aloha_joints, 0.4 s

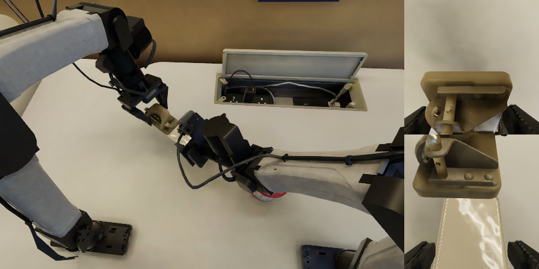R joints 55 110 49 31 -3 -2, 273 95 65, 45 73 -51, 85 -52 0, 54. L joints -13 112 93 -79 19 -69, 316 180 115, -20 -28 -94, 83 -55 -2, 51. Camera 50 2 566, 42 9 -90, 10 -99 -5
[-0.235, 1.956, 1.622, -1.371, 0.326, -1.207, 0.63, 0.958, 1.920, 0.853, 0.536, -0.053, -0.034, 0.66]

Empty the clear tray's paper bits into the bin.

[-0.235, 1.956, 1.622, -1.371, 0.326, -1.207, 0.13, 0.966, 1.959, 0.903, 0.516, -0.050, -0.030, 0.17]
